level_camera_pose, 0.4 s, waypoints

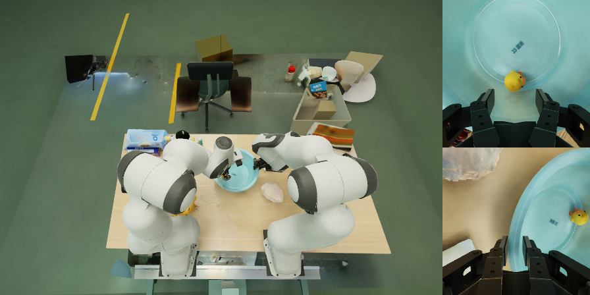R 193 1153 482, -38 93 -2, -92 -38 -6, 20. L 9 1155 453, 0 100 0, 35 0 -94, 52. Camera 1237, 0 89 46, 100 0 0
R548788370462593498408462494020 L502789363500600500535500406052

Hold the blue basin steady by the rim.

R548789371463593497407463494020
